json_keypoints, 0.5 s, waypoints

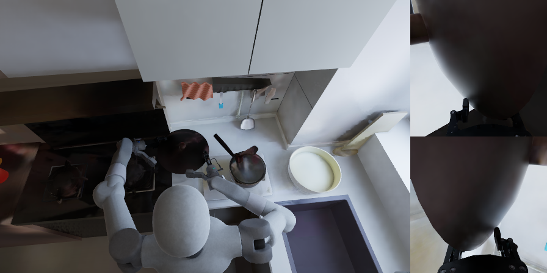R 512 -86 41, 85 14 -51, 49 16 86, 45. L 638 175 40, 40 -76 -51, -17 49 -85, 47. Camera -82 -50 1224, 53 -3 -85, -9 -100 -2
{"right": {"points": [409.7, -102.7, 102.4, 495.7, -90.8, 13.4, 527.4, -80.5, 69.2]}, "left": {"points": [589.8, 265.5, 101.7, 632.8, 191.4, 11.2, 643.9, 158.2, 68.7]}}

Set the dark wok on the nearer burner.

{"right": {"points": [397.7, -68.5, 151.6, 489.8, -48.7, 73.2, 511.5, -39.7, 116.3]}, "left": {"points": [556.1, 301.7, 150.7, 605.3, 222.2, 71.4, 614.1, 199.4, 116.0]}}
